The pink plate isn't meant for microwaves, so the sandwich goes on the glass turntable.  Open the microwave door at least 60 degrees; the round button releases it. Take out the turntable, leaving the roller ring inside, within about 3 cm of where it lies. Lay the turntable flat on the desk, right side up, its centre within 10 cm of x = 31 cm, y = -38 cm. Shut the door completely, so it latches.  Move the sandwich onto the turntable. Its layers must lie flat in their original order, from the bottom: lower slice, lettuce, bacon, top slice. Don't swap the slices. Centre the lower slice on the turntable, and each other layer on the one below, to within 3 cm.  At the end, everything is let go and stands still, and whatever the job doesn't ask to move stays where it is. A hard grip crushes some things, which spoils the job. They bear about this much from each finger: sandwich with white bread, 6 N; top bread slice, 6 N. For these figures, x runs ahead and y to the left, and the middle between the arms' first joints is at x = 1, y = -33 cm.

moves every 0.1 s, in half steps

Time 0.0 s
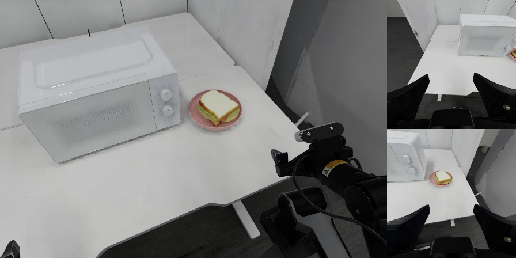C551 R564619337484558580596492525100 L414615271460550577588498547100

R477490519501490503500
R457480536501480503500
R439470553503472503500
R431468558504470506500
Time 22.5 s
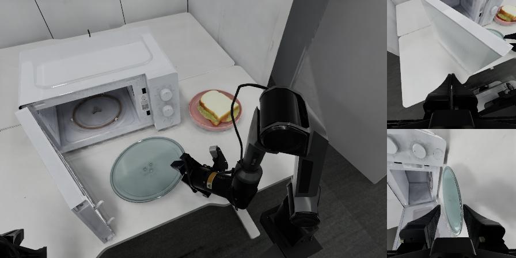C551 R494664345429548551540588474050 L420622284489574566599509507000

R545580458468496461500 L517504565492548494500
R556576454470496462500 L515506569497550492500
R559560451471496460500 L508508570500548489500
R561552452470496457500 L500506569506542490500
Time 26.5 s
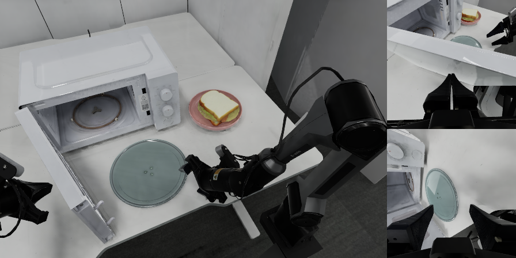C551 R504665340445573540558568456083 L422628313530571563588505453000

R503486536500516506500 L547500532508506516500
R504484538501518507500 L545502533506506518500
R503480545501520509500 L550502542507508520500
R505478552500524511500 L557502556509510525500
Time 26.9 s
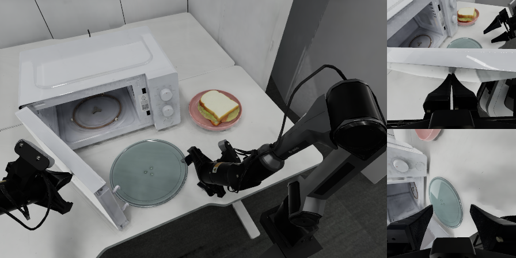C551 R505663345448572546552570450085 L431628320527572564584516448000

R503480540501518509500 L536500543507506520500
R504480538501518509500 L532498548507506520500
R506480544501522509500 L537498558508508523500
R508478553500526511500 L544498572509512525500
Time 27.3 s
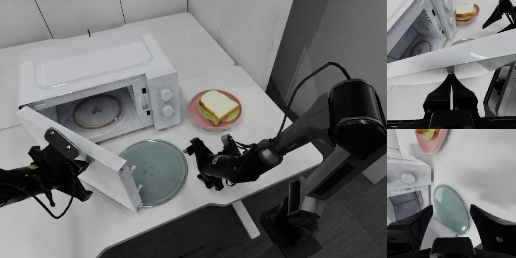C551 R505662350450571550546571446085 L437629327523573565579525444000

R506482539501518509500 L530496553508508518500
R507482542501518507500 L526494558509508519500
R508480544501522509500 L527494565508510523500
R510478554501526509500 L532492580509512525500
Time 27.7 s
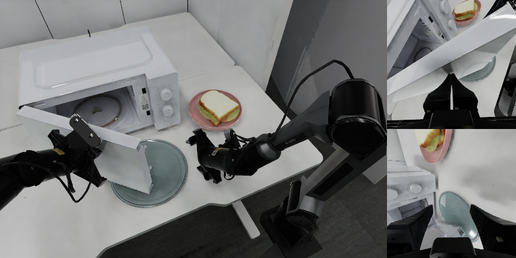C551 R506660356453569555537572442085 L443629337518573566573535441000

R509484541501518507500 L521492558509510521500
R511486541501518507500 L518492561509510519500
R511486548501520507500 L517490570509512521500
R512484555501524507500 L520490584509514525500
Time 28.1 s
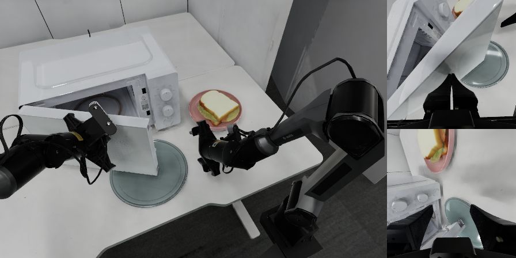C551 R508658364458567561526574438085 L446630349513574566563546437000

R509488542500518506500 L515490563508510518500
R512490544500518506500 L512492561507510520500
R514490549500520506500 L507494568504512521500
R513488557500524506500 L506494580505514526500
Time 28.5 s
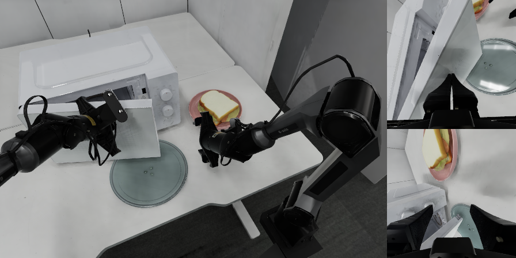C551 R509656370462566565519574436085 L447629360509573568555553436000

R509490541500518506500 L504496554502512520500
R514492551498520506500 L500496552502512520500
R518490566497526507500 L495494559502512522500
R517490559499522508500 L497494550502510520500
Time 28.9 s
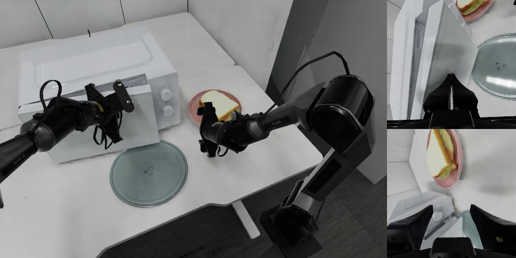C551 R511655378468565569508574433085 L447629370506573568546559433000

R517492563499522508500 L490496539502508516500
R519496570496524509500 L488494534502506512500
R516496567497522507500 L489494528501506509500
R516498571496524509500 L487492527501504507500
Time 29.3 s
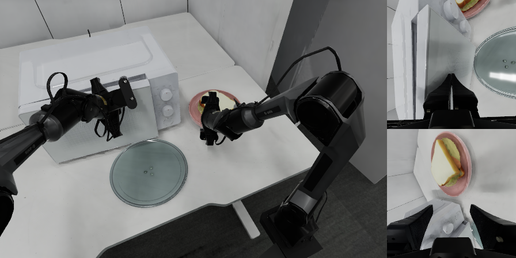C551 R514654390476565572494573432085 L447630375504575566537560429000

R519502575496524509500 L484490534506502507500
R517502570497520507500 L480488537508500506500
R518506568497518507500 L477484545511500505500
R515510564497516507500 L476484548511500505500
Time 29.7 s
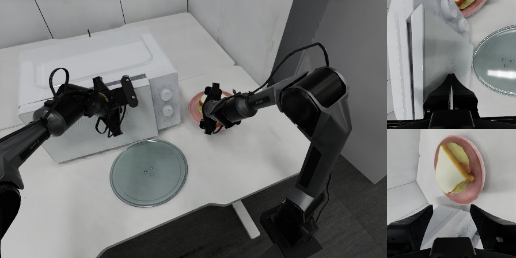C551 R516656401482565574484572432085 L448631377504578563536558427000

R512510559497516507500 L472482551514500503500
R509506541498512506500 L472480547516498502500
R505510530496508505500 L468476552518498503500
R502514527494504504500 L465474555520498504500
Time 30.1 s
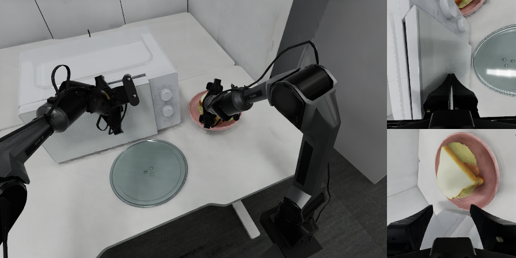C551 R517658408485566573478570432085 L448632379504579562534557425000

R500516526494504504500 L464474557520498504500
R501510518495504502500 L464474552520498504500
R502508516 L465474548518498503500
R501508513495502502500 L465474548518498503500
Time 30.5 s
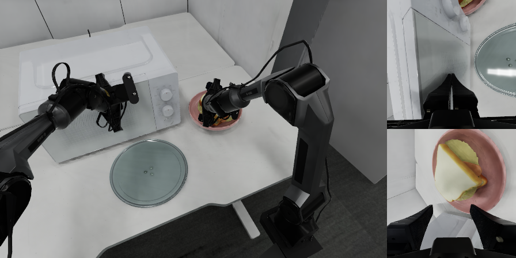C551 R516660410486568572476568431085 L447632381504579562533557425000

R500510515 L464472552520496504500
R500510515495502502500 L460470555522496505500
R501510513495502502500 L459470559522496505500
R500506511 L459470559524496505500
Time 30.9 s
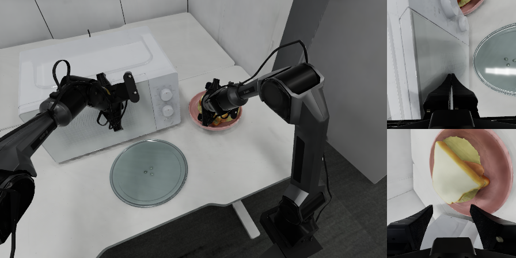C551 R516662412486570570476566429085 L448633381505581559533555423000

R501502507 L457468558526496504500
R502498505 L457468558528496505500
R502496505 L455468557528496505500
R502496505 L455466557528496505500
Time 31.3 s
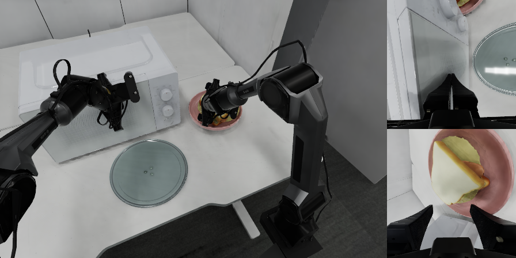C551 R516663413486571569475565428085 L448633381505581558532554422000

R500496504 L455466557528494505500
R501496503 L455466557527494502500
R501496503 L457466558527494502500
L455466557528494505500
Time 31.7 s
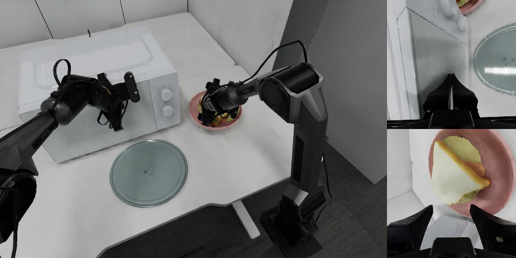C551 R516663413486571569475565428085 L448633381505581558532554422000

L455466557528494505500
L455466557528496505500
L455466557528496505500
R501506498 L468468530533502505530
R501514498497500501500 L481470503538506503530
R501520498496500500500 L489468485542512502522
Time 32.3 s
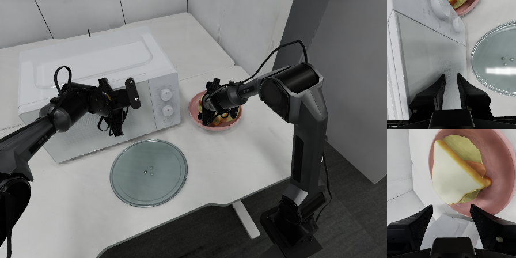C551 R516663413486571569474565428085 L449635378507578562529557424028

R502526496492500499500 L498460473545514501505
R503528497493498497500 L511460453540514501500
R503524499494498498500 L525470443532514500500
R504524502494500500500 L541480437533518498500
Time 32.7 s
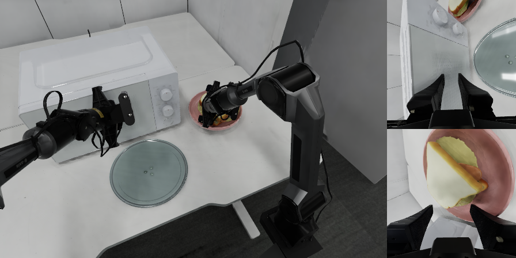C551 R517667413486573566475562426085 L449633371511566575525571434030

R503522503494500500500 L553486435537522500500
R502520505494500498500 L555486434540522501500
R504520506494500498500 L558484437541522500500
R505518504 L556484438543520500500
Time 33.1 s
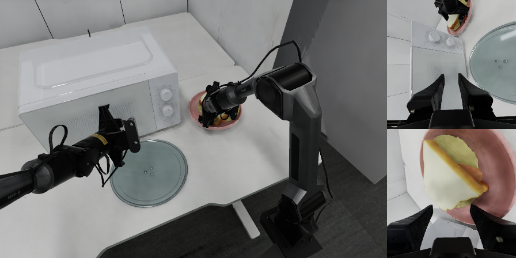C551 R517668414486575565475561425085 L457635360520552583516582445030

R507520505 L554482438543518500500
R506518500 L539480458532514500500
R508516501 L534480460528512501500
R508516501 L533480462528512501500
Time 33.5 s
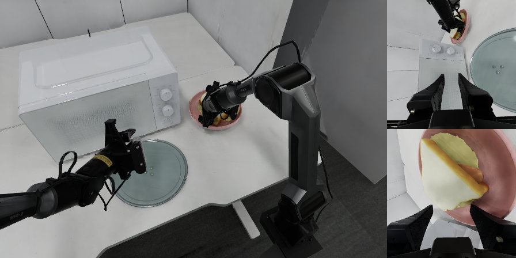C551 R517669415485575565475561424085 L462635352526539588511590457030

R510516502 L535484458527512502500
R508516501 L526484469522508500500
R509516499 L521486474517506501500
R509516499 L521490476515506500500
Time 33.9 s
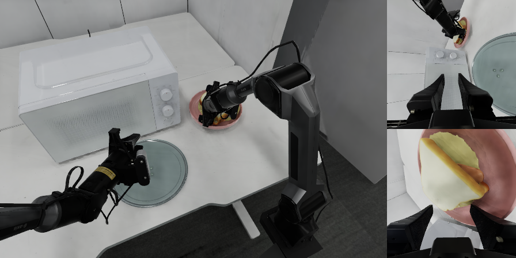C551 R517669415485575565475560424085 L466634348529530591508594466030

R509516499 L521494476513508501500
R509516499 L518496477513508501500
R509514499 L518498477511506500500
R509512499 L518498477510506502500
